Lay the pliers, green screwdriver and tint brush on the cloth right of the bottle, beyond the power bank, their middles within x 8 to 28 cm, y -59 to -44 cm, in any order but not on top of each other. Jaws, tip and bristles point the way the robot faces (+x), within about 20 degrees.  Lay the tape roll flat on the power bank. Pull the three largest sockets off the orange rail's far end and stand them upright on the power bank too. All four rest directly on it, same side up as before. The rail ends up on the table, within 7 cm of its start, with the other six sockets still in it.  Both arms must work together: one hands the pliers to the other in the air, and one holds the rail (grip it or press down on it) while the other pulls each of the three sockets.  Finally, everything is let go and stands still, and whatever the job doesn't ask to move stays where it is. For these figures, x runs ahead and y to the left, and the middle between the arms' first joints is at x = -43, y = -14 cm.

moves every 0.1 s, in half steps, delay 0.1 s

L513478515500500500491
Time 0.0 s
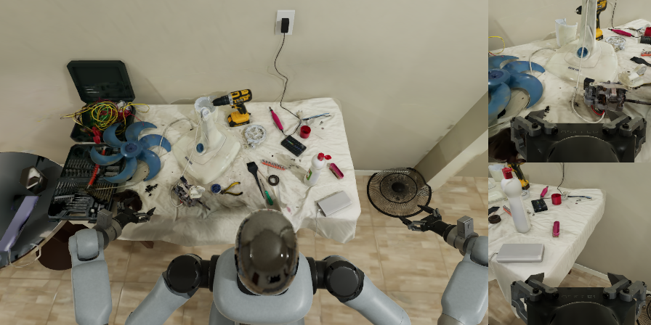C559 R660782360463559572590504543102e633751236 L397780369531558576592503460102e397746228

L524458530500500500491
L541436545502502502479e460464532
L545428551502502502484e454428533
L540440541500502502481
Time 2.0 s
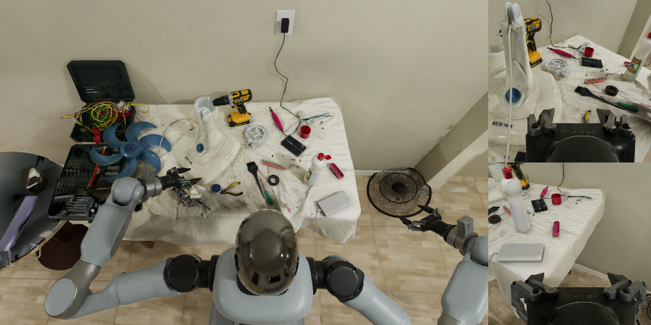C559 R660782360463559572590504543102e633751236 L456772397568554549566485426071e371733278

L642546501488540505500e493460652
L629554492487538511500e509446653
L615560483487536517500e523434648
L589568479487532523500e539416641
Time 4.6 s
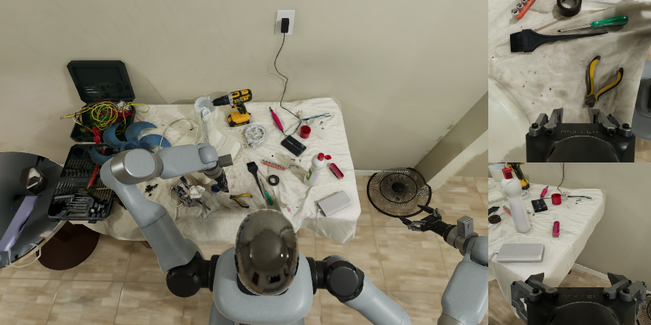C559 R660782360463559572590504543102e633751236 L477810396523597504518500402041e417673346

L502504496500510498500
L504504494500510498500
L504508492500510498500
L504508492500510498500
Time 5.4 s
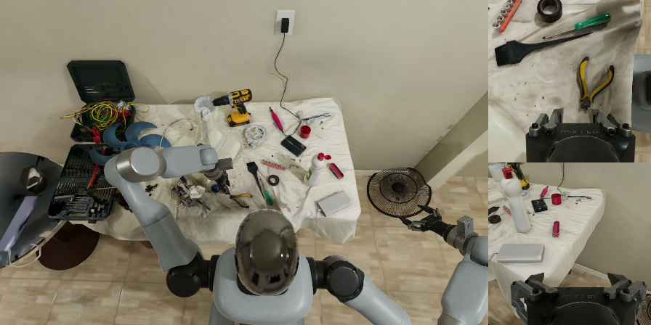C559 R660782360463559572590504543102e633751236 L479812395527596501503500400041e420672347

L506506494500512498500
L504506494500510498500
L504506492500510498500
L506506492498512498500
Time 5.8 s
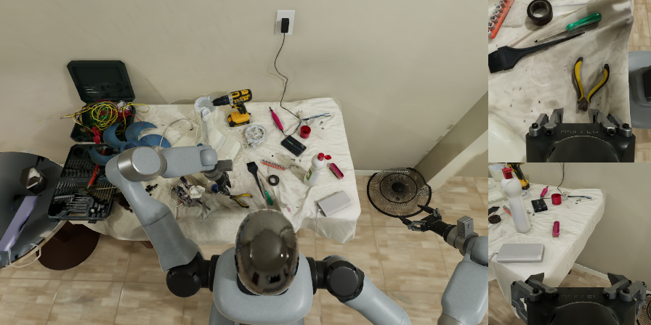C559 R660782360463559572590504543102e633751236 L480813394528596500495501400041e420673348

L506508492498512498500
L506506496500510498500
L506504494500510496500
L506504492498510496500
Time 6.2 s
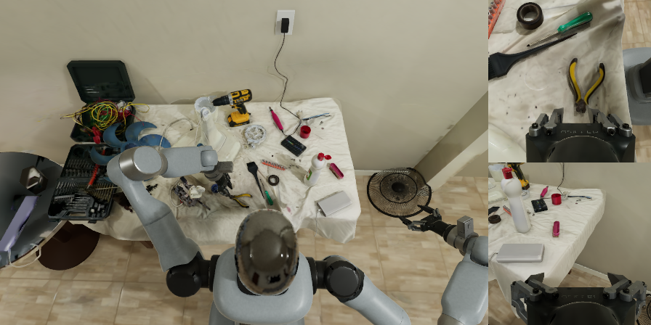C559 R660782360463559572590504543102e633751236 L481815393530595497487501401041e420674349

L506506492498510498500
L506506494500510498500
L508504495500512496500
L506504492498512496500
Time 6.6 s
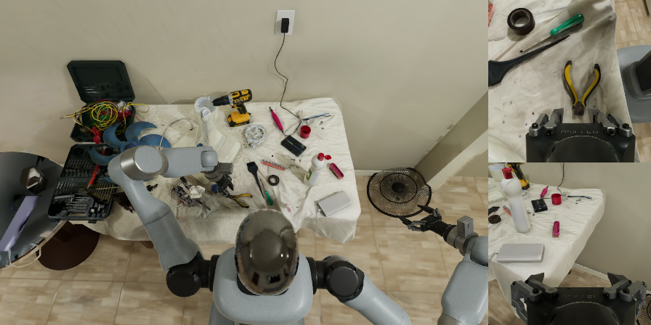C559 R660782360463559572590504543102e633751236 L482816391531595494479501402041e421675350

L504504496498506498500
L504506498500504500500
L504506496500506498500
L506508496498506498500
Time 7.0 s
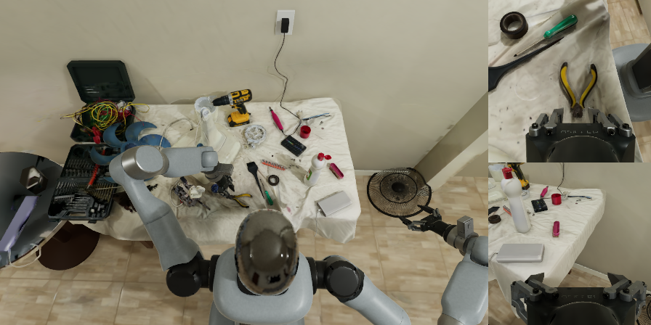C559 R660782360463559572590504543102e633751236 L483817390532594492475501403041e421676351

L504508496498506498500
L504508496500506500500
L504506496
L504506498
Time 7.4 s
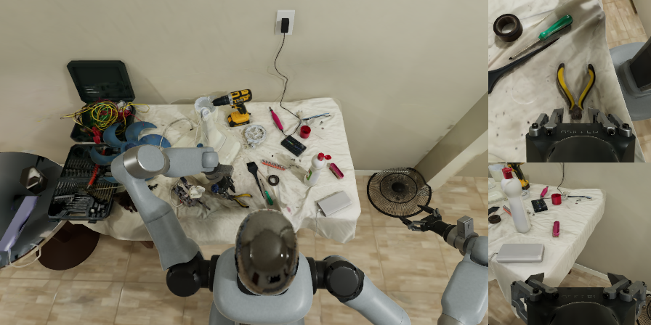C559 R660782360463559572590504543102e633751236 L484818390532594491472500404041e421677352

L502508498
L502510496500502498500
L502510496
L500506498
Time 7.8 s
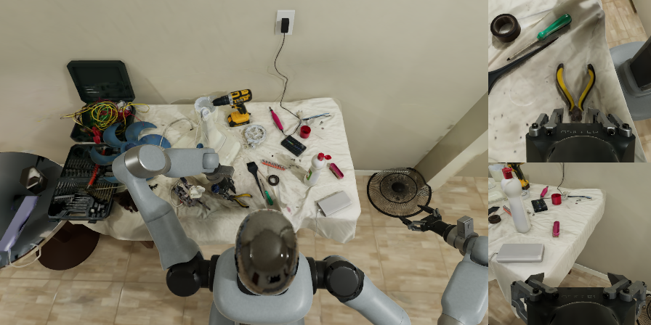C559 R660782360463559572590504543102e633751236 L484820390533594491471501404041e421678353

L500506498
L500508498
L500512498
L500500500
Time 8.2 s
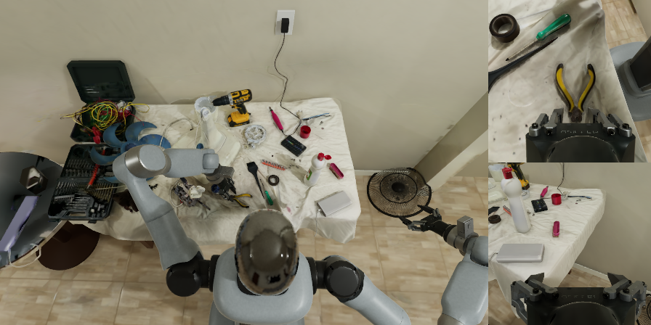C559 R660782360463559572590504543102e633751236 L484820390533594491471501404041e421678353

L500500500
L500504498
L500504498
L500500498
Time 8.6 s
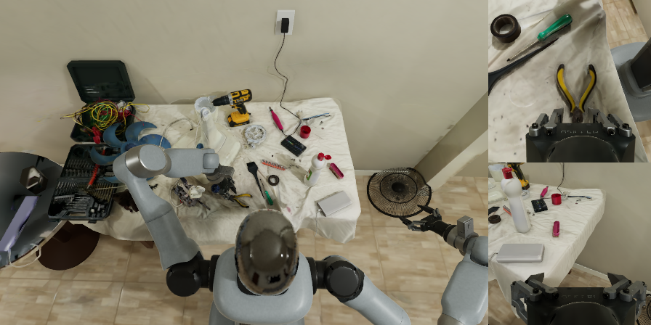C559 R660782360463559572590504543102e633751236 L484820390533594491471501404041e422678353

hold
L500500498500500500460
L500500498500500500460
L500500500500500500472
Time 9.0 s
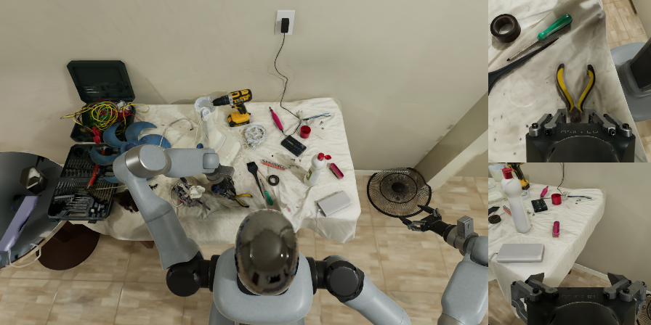C559 R660782360463559572590504543102e633751236 L484820390533594491471501404027e422678353

L500500498500500500474
L500500500500500500474
L500500500500500500474
L500484500
L500468500
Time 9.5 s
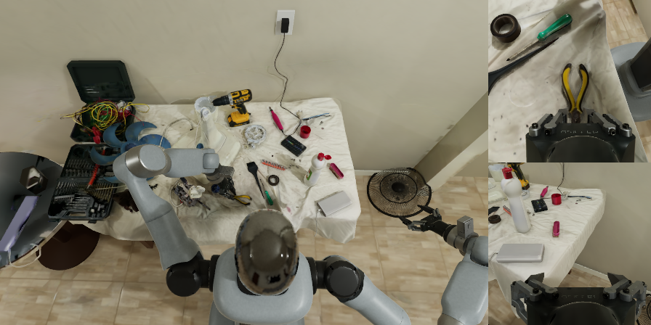C559 R660782360463559572590504543102e633751236 L484820390533594490471500404027e421678352

L500460502
L502462500
L502478500
L502492500
